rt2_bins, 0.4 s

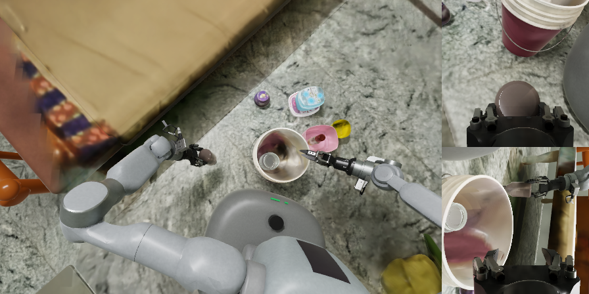R 408 4 358, 3 90 -43, 0 43 90, 74. L 268 387 214, 15 -54 -83, -79 -57 22, 57. Camera 213 280 1305, 11 5 -99, 33 -94 -1

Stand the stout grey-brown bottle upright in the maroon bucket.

0 136 118 147 158 123 131 74 140 108 158 99 133 134 210
